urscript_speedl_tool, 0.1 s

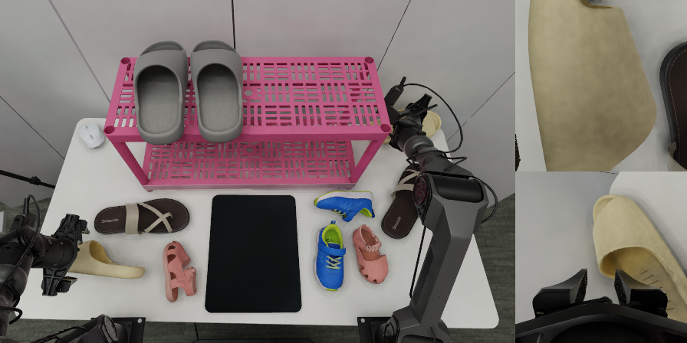R 461 765 590, 44 57 70, -37 82 -43, 35. L -403 746 173, -7 98 19, 12 -18 98, 98. Camera 866, 1 89 46, 100 -1 0

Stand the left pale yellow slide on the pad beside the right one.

speedl(in_tool([-0.015, 0.002, 0.103, 0.03, -0.02, -0.06]), a=5) # right
rq_move(164) # right
speedl(in_tool([0.000, 0.000, 0.000, 0.00, 0.00, 0.00]), a=5) # left
rq_move(0) # left
